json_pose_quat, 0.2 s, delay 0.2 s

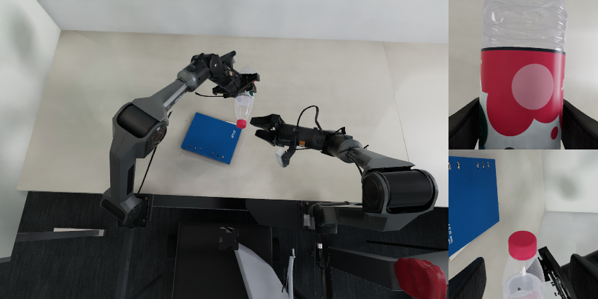R 250 -85 173, 32 88 -35, 15 32 94, 67. L 399 -51 133, 14 -55 -83, 2 -83 55, 59. Camera -41 15 878, 29 0 -96, 3 -100 1
{"right": {"position": [0.250, -0.085, 0.173], "rotation": [0.089, 0.154, 0.807, 0.563], "gripper": 0.067}, "left": {"position": [0.399, -0.051, 0.133], "rotation": [0.288, 0.955, 0.029, 0.066], "gripper": 0.059}}

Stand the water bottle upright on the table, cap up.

{"right": {"position": [0.267, -0.050, 0.156], "rotation": [0.094, 0.155, 0.807, 0.563], "gripper": 0.066}, "left": {"gripper": 0.053}}
